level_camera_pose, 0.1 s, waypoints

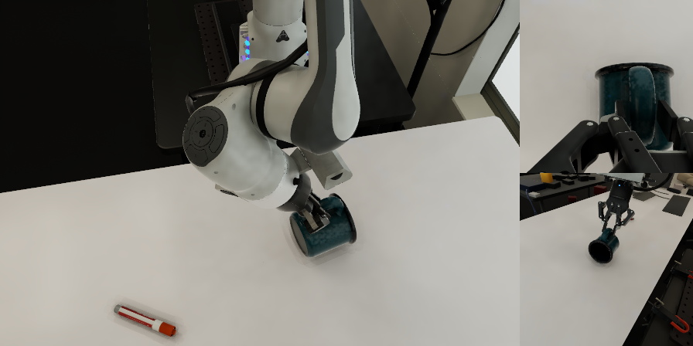R 104 697 402, 49 85 19, 37 -1 -93, 37. Camera 816, 0 82 57, 100 0 0
R526674350549585519537499407037

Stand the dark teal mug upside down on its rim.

R528675349552583520535501406037
